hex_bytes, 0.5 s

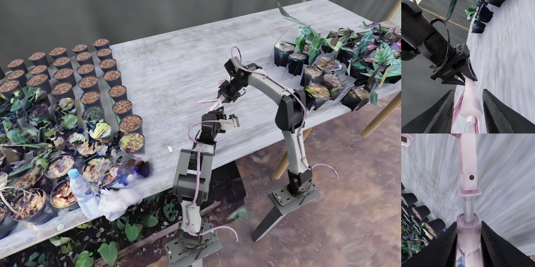R 101 745 793, -43 87 24, 71 49 -50, 27. L 98 705 666, 42 11 90, 31 92 -26, 35. Camera 1821, 0 79 61, 100 0 0

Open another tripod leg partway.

800800800800800800FFF66875B6D37EFAAA80EFFF
